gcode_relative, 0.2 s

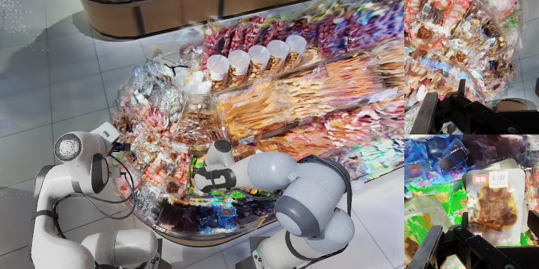R 327 7 983, -5 20 -98, 15 97 20, 75. L 353 361 1298, 49 1 -87, 0 100 1, 88. Camera -111 35 2120, 53 -2 -85, -2 -100 1

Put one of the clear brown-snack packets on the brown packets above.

T1 G91 G1 X-0.1 Y0.4 Z-3.6 A0.0 B0.0 C0.0 S76.1
